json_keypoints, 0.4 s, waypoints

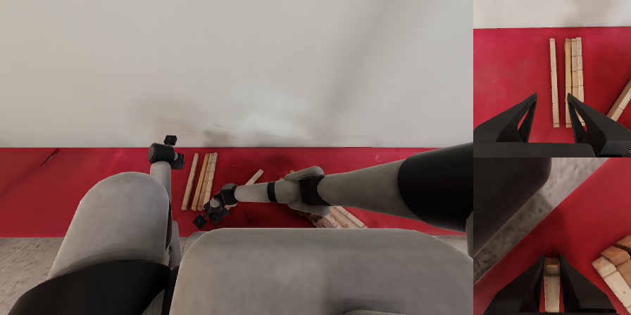R 324 162 23, -19 15 -97, 65 76 -1, 24. L 521 342 211, 58 -1 -82, -3 -100 0, 53. Base. Camera 65 60 717, 70 0 -72, 0 -100 0
{"right": {"points": [347.1, 144.2, 138.8, 309.5, 145.8, 22.8, 338.0, 179.0, 22.2]}, "left": {"points": [451.3, 343.3, 309.0, 519.7, 305.2, 211.0, 521.8, 378.3, 211.3]}, "base": [0.0, 0.0, 0.000]}

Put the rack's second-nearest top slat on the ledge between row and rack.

{"right": {"points": [348.6, 146.0, 132.8, 319.5, 157.4, 16.5, 332.5, 172.5, 16.4]}, "left": {"points": [451.3, 343.1, 309.0, 519.7, 304.8, 210.8, 521.7, 378.8, 211.3]}}
